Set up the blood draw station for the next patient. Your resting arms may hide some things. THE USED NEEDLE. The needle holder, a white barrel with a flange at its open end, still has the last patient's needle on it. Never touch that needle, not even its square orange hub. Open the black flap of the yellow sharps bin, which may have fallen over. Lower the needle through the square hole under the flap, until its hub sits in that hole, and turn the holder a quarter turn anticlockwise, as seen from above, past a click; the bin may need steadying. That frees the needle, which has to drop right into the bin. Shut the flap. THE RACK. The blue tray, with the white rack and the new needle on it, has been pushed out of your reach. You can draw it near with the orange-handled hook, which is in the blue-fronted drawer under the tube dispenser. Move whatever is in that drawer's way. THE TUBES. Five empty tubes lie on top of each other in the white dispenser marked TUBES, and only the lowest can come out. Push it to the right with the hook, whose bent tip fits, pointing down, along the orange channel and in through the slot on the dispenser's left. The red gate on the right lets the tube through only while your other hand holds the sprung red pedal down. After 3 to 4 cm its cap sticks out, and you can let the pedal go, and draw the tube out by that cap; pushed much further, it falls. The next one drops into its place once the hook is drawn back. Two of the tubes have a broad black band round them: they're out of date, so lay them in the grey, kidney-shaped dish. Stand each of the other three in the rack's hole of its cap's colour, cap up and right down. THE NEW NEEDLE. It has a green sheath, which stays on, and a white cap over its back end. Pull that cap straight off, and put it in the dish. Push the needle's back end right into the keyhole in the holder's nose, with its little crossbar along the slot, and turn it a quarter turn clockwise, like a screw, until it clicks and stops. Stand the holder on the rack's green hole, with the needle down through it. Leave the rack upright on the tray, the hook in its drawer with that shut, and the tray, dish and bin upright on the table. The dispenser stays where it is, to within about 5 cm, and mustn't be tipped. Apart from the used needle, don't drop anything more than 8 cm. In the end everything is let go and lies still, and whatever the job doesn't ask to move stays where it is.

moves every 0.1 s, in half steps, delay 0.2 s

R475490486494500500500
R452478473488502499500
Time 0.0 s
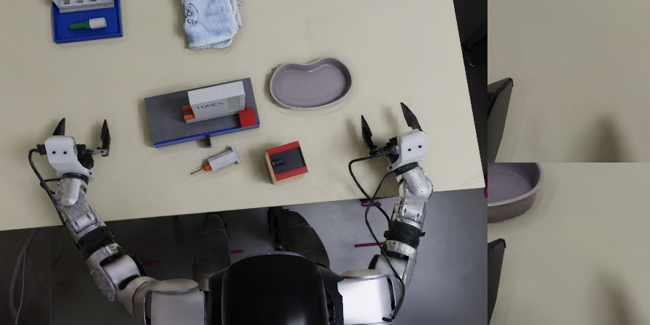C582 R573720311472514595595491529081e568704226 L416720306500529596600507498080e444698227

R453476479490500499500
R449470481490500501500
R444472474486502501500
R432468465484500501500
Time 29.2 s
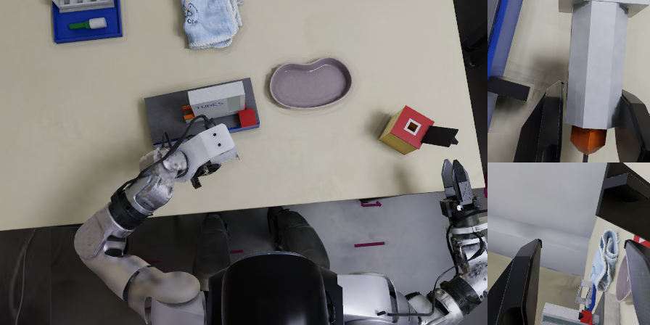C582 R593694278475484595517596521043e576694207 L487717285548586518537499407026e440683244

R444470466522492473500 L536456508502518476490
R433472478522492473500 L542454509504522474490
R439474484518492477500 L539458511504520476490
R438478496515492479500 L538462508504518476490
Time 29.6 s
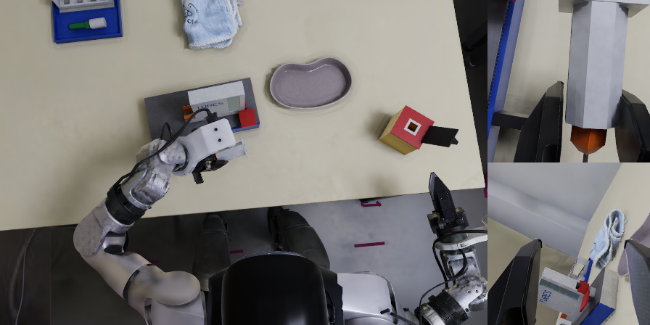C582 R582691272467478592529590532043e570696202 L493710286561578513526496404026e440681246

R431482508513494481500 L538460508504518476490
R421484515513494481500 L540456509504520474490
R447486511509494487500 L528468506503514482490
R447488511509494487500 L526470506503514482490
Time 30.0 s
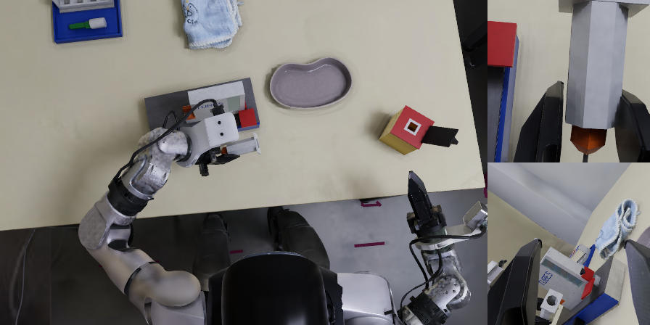C582 R572689272461475589537584540043e565699200 L498705288570570509516496401026e442681248

R439490514509494485500 L532464506503518480490
R423486517513494483500 L540454509504522476490
R445490510509496487500 L528468506503514484490
R443490512509494487500 L526470504501514482490
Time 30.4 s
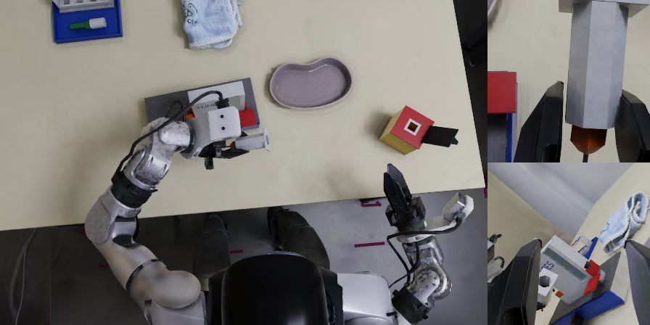C582 R559687276455474586543578546043e559703201 L504698289579561502505497400026e445682251

R435490516509494487500 L532464504501518480490
R421488519513492485500 L538454506504522474490
R443492510509494489500 L526468504503514482490
R441492510509494487500 L526468504503514482490
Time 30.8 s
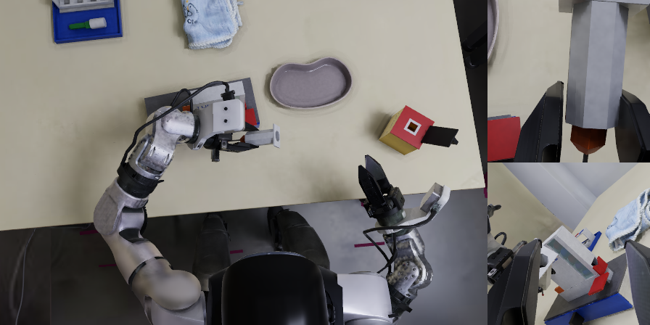C582 R550686279451473583547573550043e555705204 L508694290584554496497497400026e448682254

R462494505505496492500e488504505 L520474501503510488490e513492513
R447490511509494491500 L526466504503514484490
R464494506507496492500e494502504 L518476499501510488490e513492513
R451490509509494491500 L524474502501514486490
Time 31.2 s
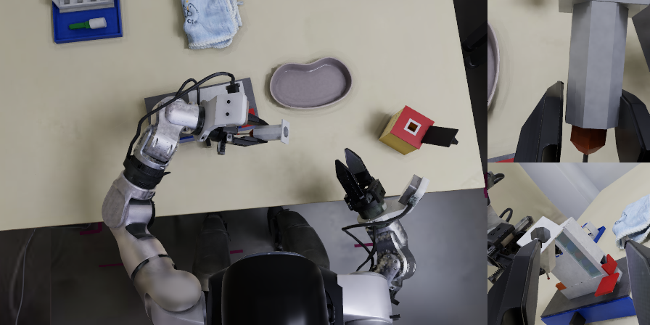C582 R541685281447474581551567554043e551707206 L511690292588546491490500401026e451681257

R460492505507496492500 L520478499501512488490
R470492502504496496500e498500502 L516482499501508492490e509492511
R470494504504496496500 L508490497500504496490
R462492505506494494500 L508492495
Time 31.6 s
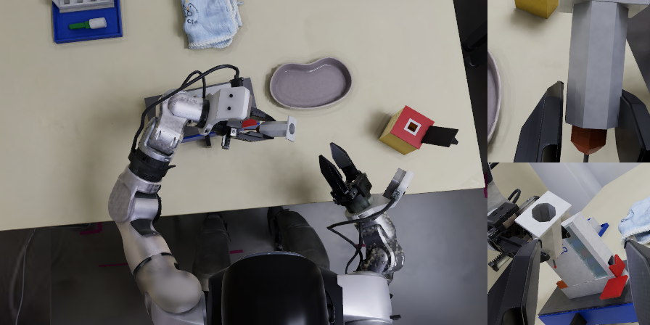C582 R535685283445474579553563557043e550708208 L514687293590541487485501401026e453680259

R468492504506496496500e498502504 L506492496e502494504
R472492502506496496500 L506492496
R472492502506496496500 L506492496
R470492502506496496500 L506490496
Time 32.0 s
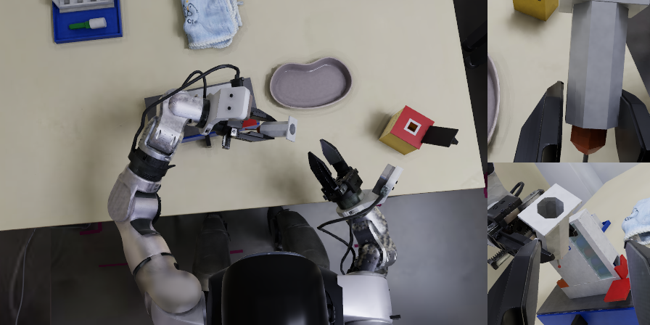C582 R530684284443475578554559559043e550708209 L514687292590540486485501401026e453680259

R474492500504496498500 L506490496
R476492500504496498500 L504494496
R478490501504496498500 L504494498
R478492501504496498500 L504496498
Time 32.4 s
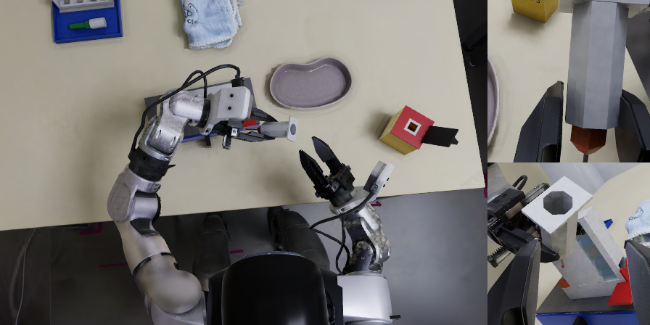C582 R527684285441475577555557561043e549708209 L514687292591540486484502401026e453680259

R478492501504496498500 L504496498
R482492499e506500500 L504496496e494486502
R488492497e508498499 L504496496e494486502
R492492495 L504496496
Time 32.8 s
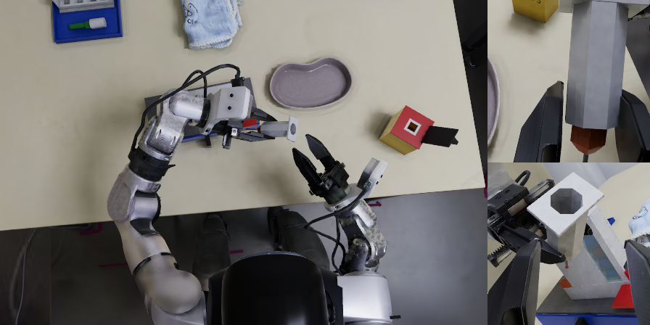C582 R524684286440476576556556562043e549709211 L514687292591540486484502401026e453680259

R494492496504498504500 L506496496
R494494494 L504494498
R494496494 L504494498
R494496496 L504494498
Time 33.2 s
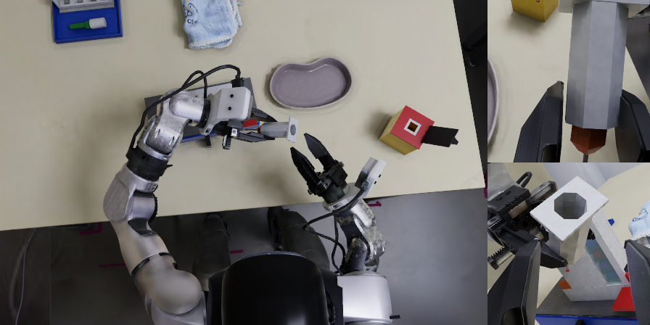C582 R523683286440475576556554562043e550708211 L514687292590540486484502401026e452678259

R496496496 L504494498
R496496496 L504494498
R496496496 L504494498
R496496498 L504496498
R494496498 L502496498
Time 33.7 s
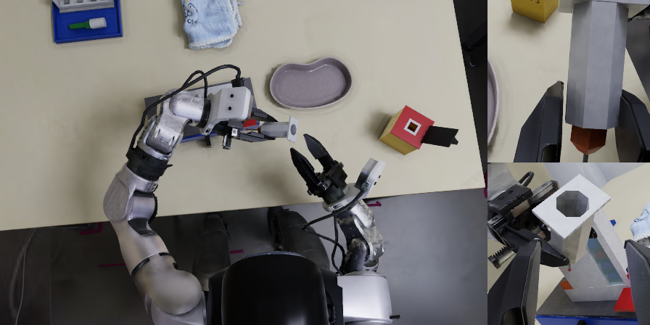C582 R523683286440475576556554563043e550708210 L514686292591540486484502401026e452678259

R494496496
R494496496
R496496496
R496496496
R496496496
R496496496
R496496496
R496496498
R496496498
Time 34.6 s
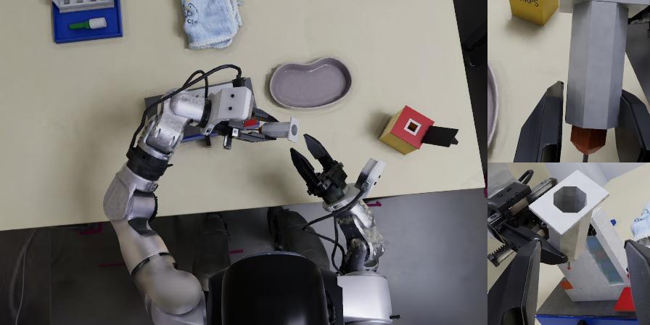C582 R523683286440475576556554563043e550708210 L515686292591540485483502401026e452678259

R498498498
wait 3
R489496507
R481494515500498500500
R475494520
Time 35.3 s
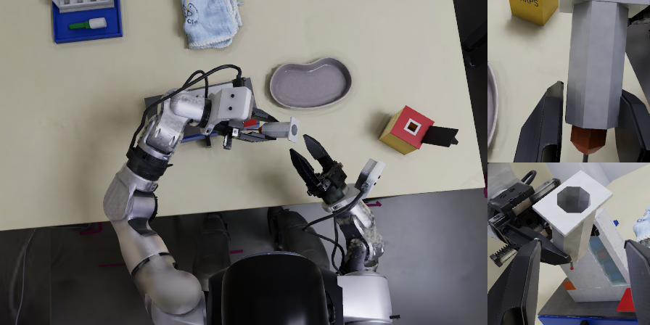C582 R523683286439474575555554563043e549709211 L515686292591540485483502401026e452678259

R475500520
R477502519496496500500
R483502513
R485502511
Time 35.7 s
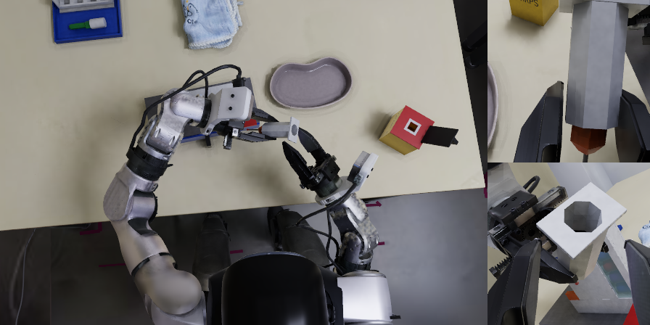C582 R519681289439473574554554564043e548710215 L515686292591540485483502401026e452678259

R487502511
R485500511
R485500511
R483500511e505500514
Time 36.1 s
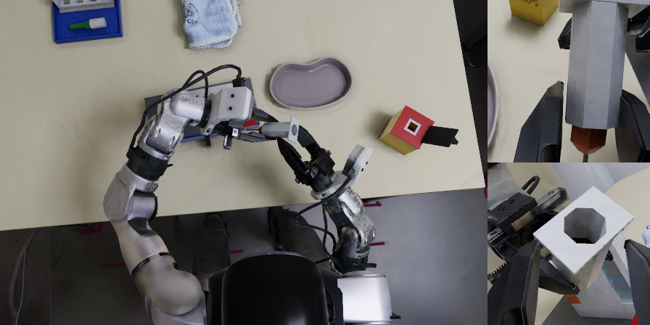C582 R517681291438474574554554564043e548710218 L515686292591540485483502401026e452678259

R487500509e509500511
R492498505
R496496502
R496498502
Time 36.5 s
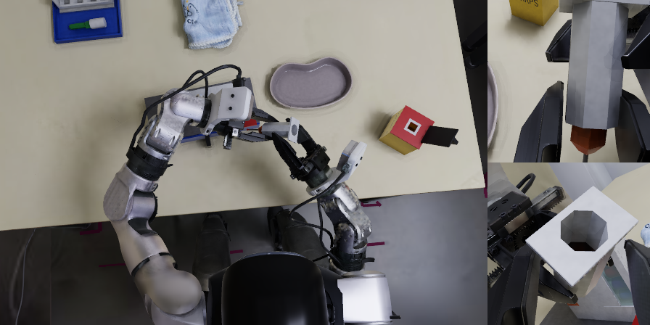C582 R515681293438475575555554564043e548710219 L515686292591540485483502401026e452678259

R496498500
R496498500
hold
hold
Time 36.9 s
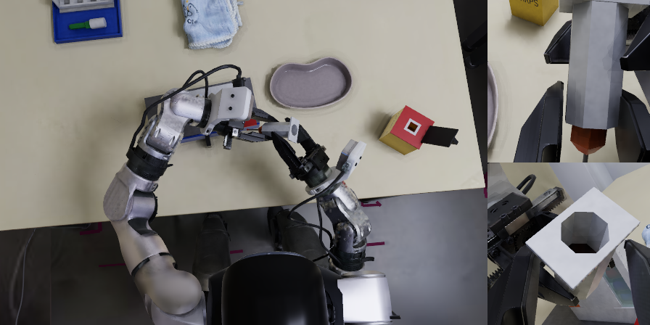C582 R515681293438475574555554564043e548710220 L515686292591540485483502401026e452678259

R498498500500498502460
R498498500500498502460
R498498500500498502473
R500498500500498502475
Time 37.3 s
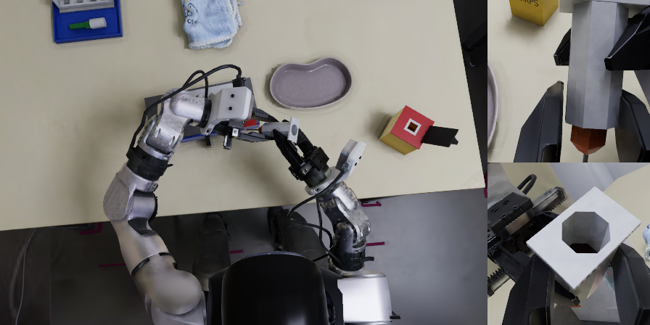C582 R515681293438475574554555564027e548710220 L515686292591540486483502401026e452678259

R500498500500498502475
R498498500502498500475
hold
hold
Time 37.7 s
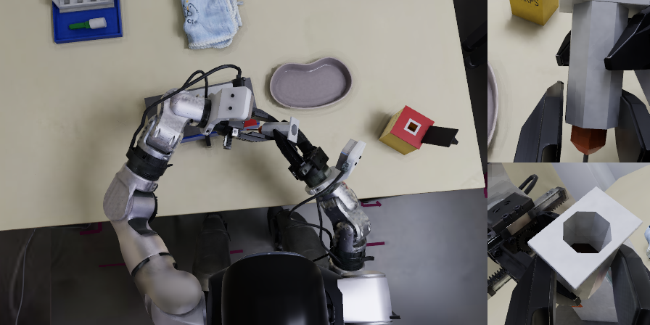C582 R515681293438474574554555564026e548710220 L515686292591540486484502401026e452678259

hold
hold
L500500500500502500518
L500502500500502500518
L500502500500500500514
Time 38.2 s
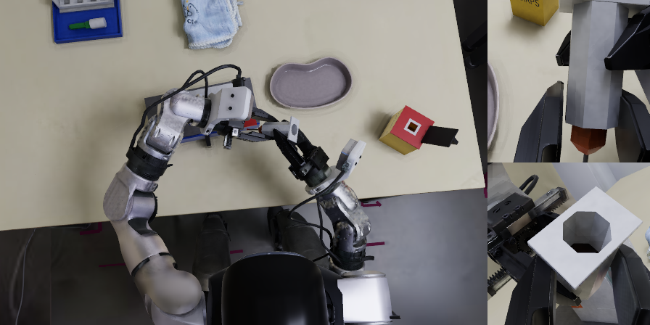C582 R514681293437474573553554565026e548710220 L515686292591540486483502401028e452678259

hold
hold
L500504502
L500504502
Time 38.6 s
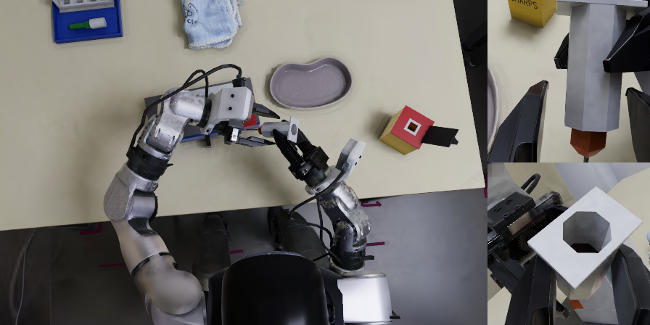C582 R514681293437473573553554565026e548710220 L515685292591539485482503402042e452678259

L500504502
L500504502
L484498503
L470492506
L455484507
L449478509498496500500
R520500505494510500490 L457484507498486500500
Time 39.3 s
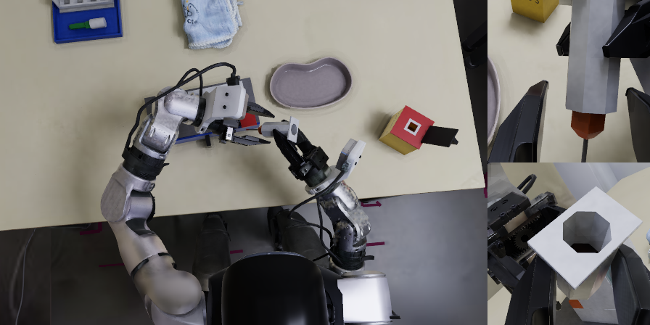C582 R514681293437474573553554565026e548710220 L510685293590540485483502401042e450677258

R539500513488522497490 L468492506496476500500
R561496516484530497490 L482502501494466502500
R571496519482536497490 L490508499494460502500e460500461
R575496519482538497490 L494510498494458504500
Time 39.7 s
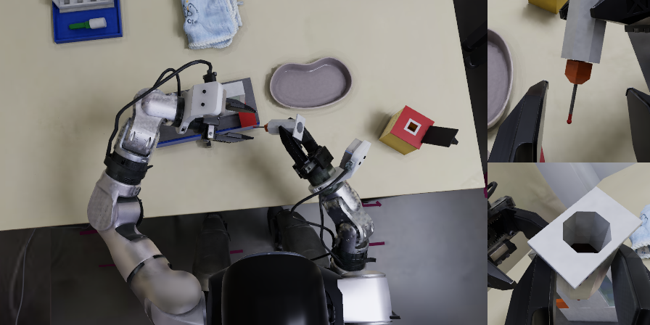C582 R520682295445480581561557555026e549710220 L503683294591541497496500400042e445676255

R577496519480538497490e519498511 L494510496494458504500
R577498519480538497490e525498518 L494514496492458503500
R577498519480538497490 L490510497494456504500
R577498519480540499490 L490510499494454504500
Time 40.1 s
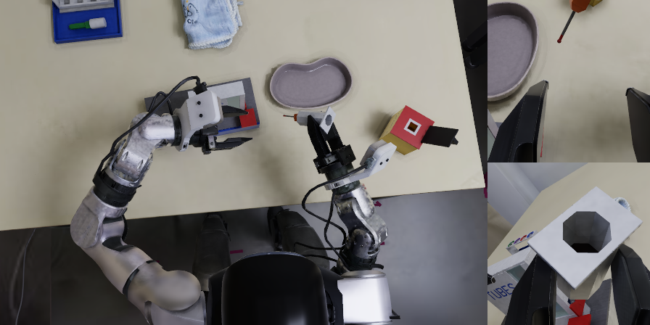C582 R532682299464491593573559534026e550710222 L502685294589543517520498402042e440676249

R577500519480540497490 L488512499494454504500
R577502517478540497490 L488514499494454504500
R579504517478540495490 L486514499494454506500
R579506519478538497490e532486538 L486514497494456506500
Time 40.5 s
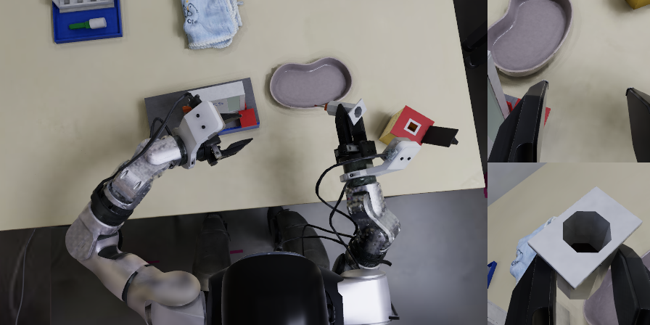C582 R547681303491505599580559504026e554709229 L501687294578546542549496413042e438679245

R581508519478540497490e532482538 L486518497494456506500
R581506521478540499490 L486520497492454503500e516530501
R579506521478540499490 L486522495492454503500e516526503
R575506515476542498490 L480530493492456505500
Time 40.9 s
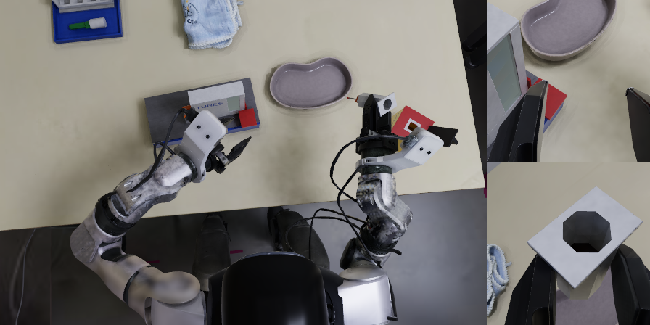C582 R560682306512516598581555481026e558707235 L499688294565548559569496427042e439682244

R570508509476542496490 L476540492492456505500
R560508500476540494490 L475554488490456503500
R553508493476540494490 L473562488490454503500
R547506491478542495490 L469566488492454503500
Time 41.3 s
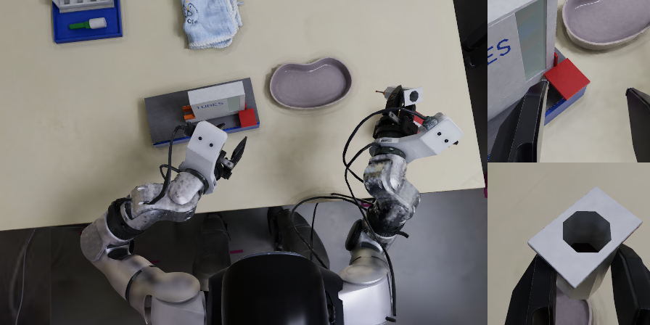C582 R572682308536528589574550455026e560703244 L496692293546551573586496449042e441687243

R545504489478542493490 L467564490494454506500
R545504489476542492490 L465564490495454508500
R545502489476542494490e443478550 L467562488495454508500
R547504485476544492490 L465564488495454508500
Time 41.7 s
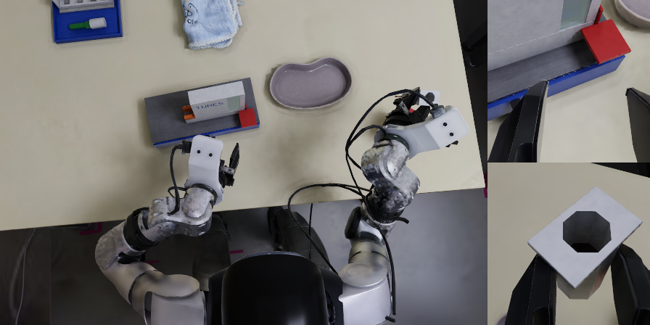C582 R580682307559538572560539430026e557700251 L490704290521556580597495478042e446696237

R551508479474546492490 L465564488495454508500
R549504481474544492490 L465564486495454508500
R543502485476542492490 L467564486495456508500
R541502487476542492490 L479542489497472508500
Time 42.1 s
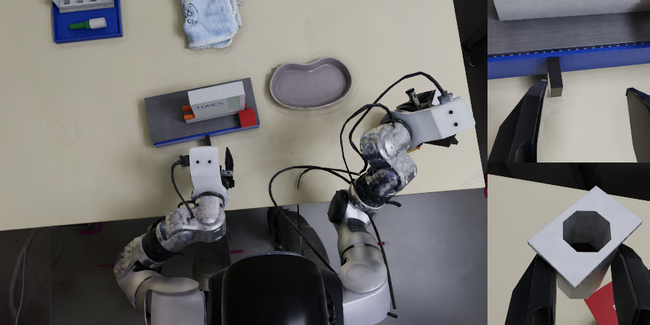C582 R587683305576544549541527413026e550696258 L484714289497559581600497506042e451703231

R539500489476542492490 L491520491500488506500
R539494489478540493490 L501508492
R539494487478542493490 L505508490
R537498486480538493490 L505510490e517510483
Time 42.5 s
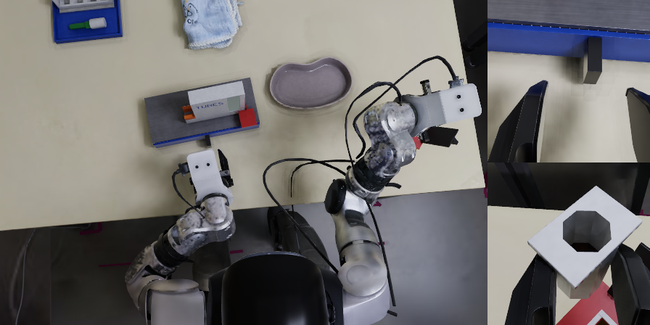C582 R593684303585546526522513403026e549692262 L481719288485559579598500519042e455706227

R531502488482534493490 L505510490e519512481
R520500493488522493490 L501506492
R510500499496512496490 L500502494
R506500500500506496490e482494505 L505504492
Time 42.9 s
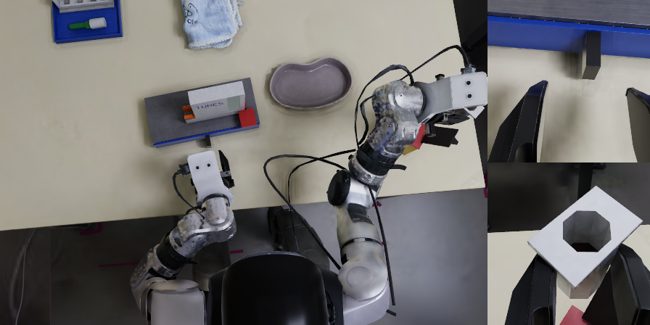C582 R600685300589545499500499400026e548687265 L481719288484559579598500519042e456707226

R504502500502504496490e476496504 L505506492
R504504498500506496490 L505506492e515508487
R506502498500506494490 L505506492e519510485
R502498502 L505504492
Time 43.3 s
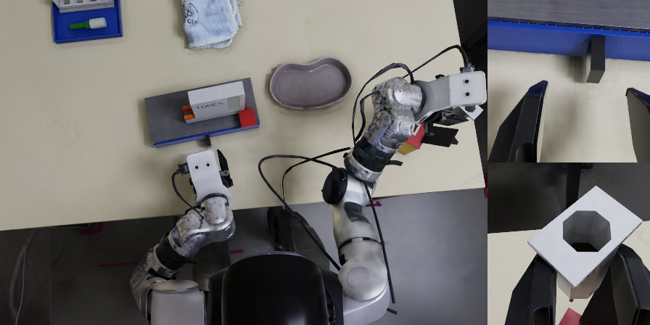C582 R600688300589545496496498400026e547687265 L481719288485559579598500519042e457707225

R500494504 L503504492
R500492504e488492505 L505504490
R500490504e488492505 L505506490
R500488502 L507506490
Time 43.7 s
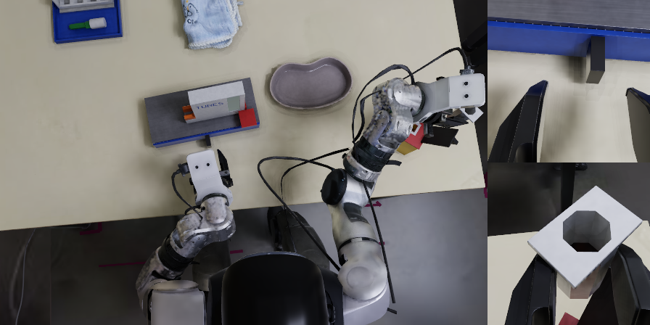C582 R601690300590544495495498400026e546687265 L481719288484559579598500519042e458708225

R500484504 L507506490
R498484506 L507506490
R498484506 L507506490
R498484506 L507506492
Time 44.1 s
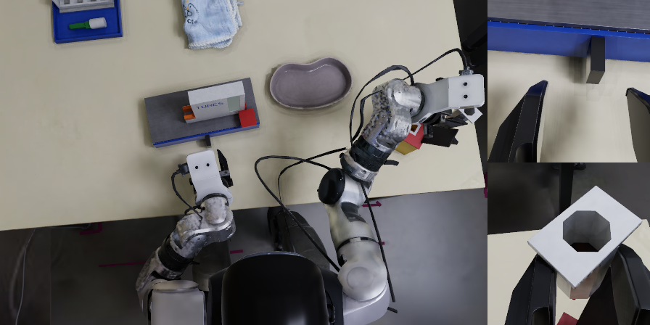C582 R601690299589544494495497400026e545687265 L481719288484559579598500519042e458708224

R498484506 L507506490
R498484506 L507506492
R498484506 L507504492
R498486506 L506504494
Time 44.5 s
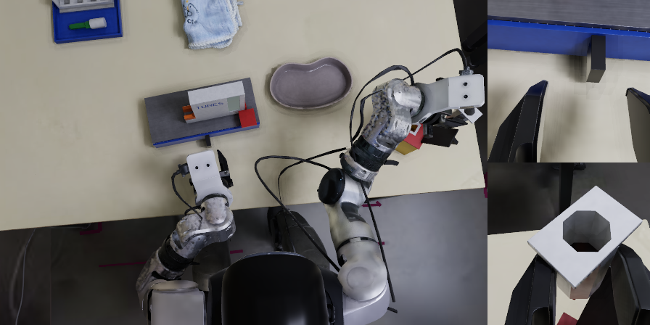C582 R601690299590544494495498400026e545687266 L481719288484559579598500519042e458708224

R498490504 L506504494
R500494502 L506504494
R500496502 L506504494
R500496502 L506504494
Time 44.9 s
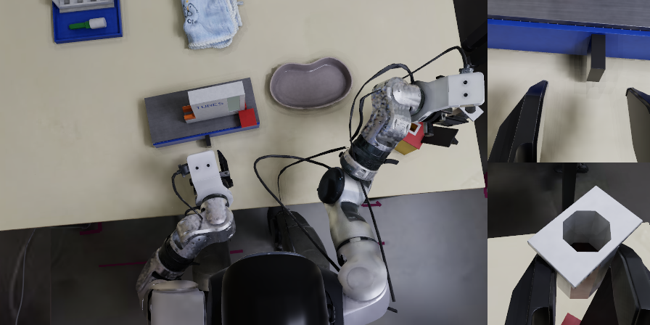C582 R601689300590543495495498400026e545687266 L481719288484559579598500519042e459708224

R500496502 L504504494
L502502496
hold
hold
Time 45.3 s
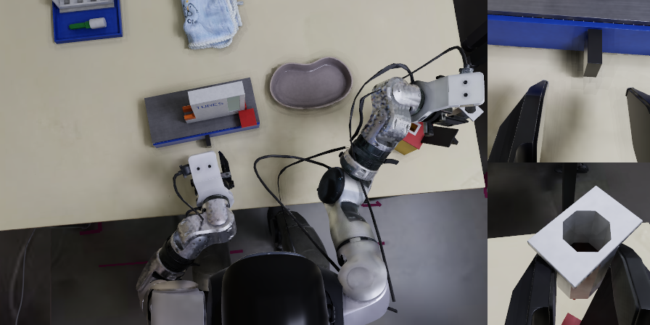C582 R601688300590543495495499400026e545687266 L482719287485559579598501518042e459708224

hold
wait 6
L501504508498498500493
L503508516498496500493
L500514526
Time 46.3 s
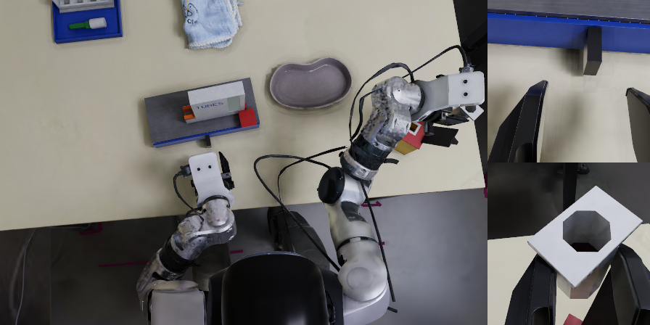C582 R601688300590543495495499400026e545686266 L482720287485559579598500519039e459708224

L496516526
L494514526e514504505
L495506516e514504501
L491504513
